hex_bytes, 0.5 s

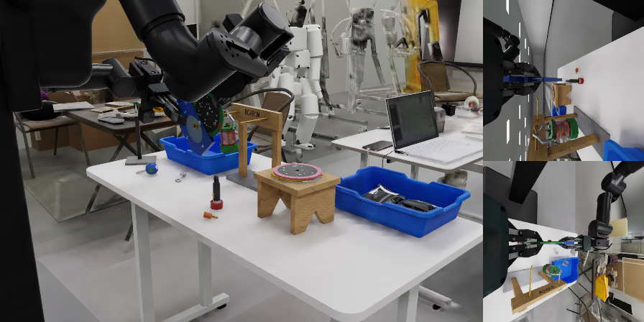R -64 230 1277, -51 66 55, 73 -1 69, 4. L -166 300 1388, 62 41 -67, 73 0 68, 12. Camera 540, 0 30 96, 100 1 0

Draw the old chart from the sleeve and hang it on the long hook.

7B18595D77AF81E861FFF8007FF800801800800FFF
